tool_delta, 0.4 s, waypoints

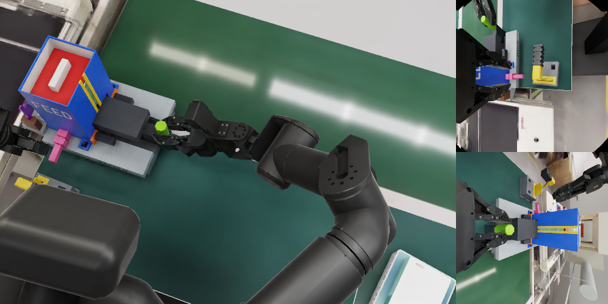R -154 1081 443, -82 50 29, 33 0 94, 26. L -418 1018 378, 7 97 21, -94 0 33, 41. Camera 1200, 0 94 34, 100 0 0

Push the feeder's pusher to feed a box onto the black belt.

R510501518500500500474 L500500500500500500501
